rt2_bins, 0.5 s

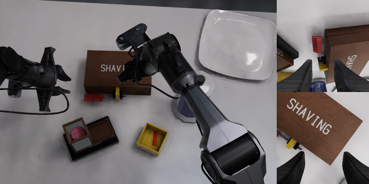R 427 -8 148, 27 21 -94, 61 -79 0, 49. L 366 193 131, 19 -42 -89, 98 5 19, 29. Camera 8 -37 985, 38 3 -92, 8 -100 0

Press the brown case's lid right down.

0 128 128 128 128 128 128 127 128 128 128 128 128 128 183
